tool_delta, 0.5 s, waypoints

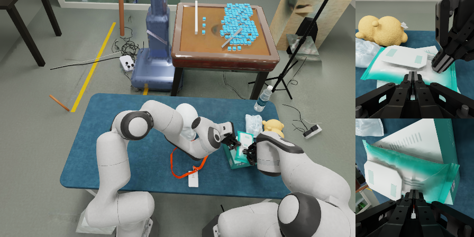R 390 1018 474, -34 78 52, -20 48 -85, 1. L 354 1020 527, 79 62 -2, -3 -1 -100, 1. Camera 1169, 1 83 56, 100 -1 0

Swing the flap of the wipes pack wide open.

R503513509495501500499 L511494506495500504499
